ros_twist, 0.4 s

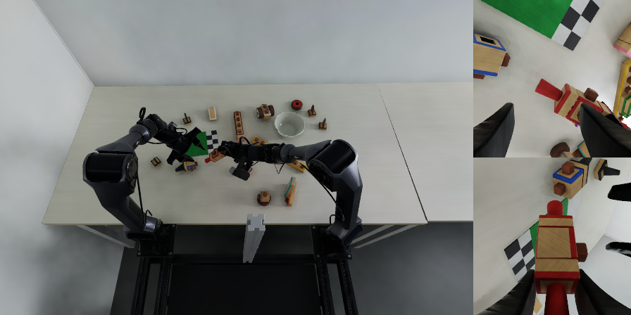R 317 76 99, 36 76 -55, -7 61 79, 31. L 301 182 110, 10 -49 -86, 59 -67 45, 55. Camera -170 16 934, 48 1 -88, 2 -100 0

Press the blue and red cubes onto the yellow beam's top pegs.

right_twist: {linear: {x: 0.000, y: 0.000, z: 0.000}, angular: {x: 0.00, y: 0.00, z: 0.00}}
right_gripper: {position: 0.000}
left_twist: {linear: {x: -0.014, y: 0.058, z: -0.023}, angular: {x: 0.34, y: -0.59, z: -1.25}}
left_gripper: {position: 0.054}
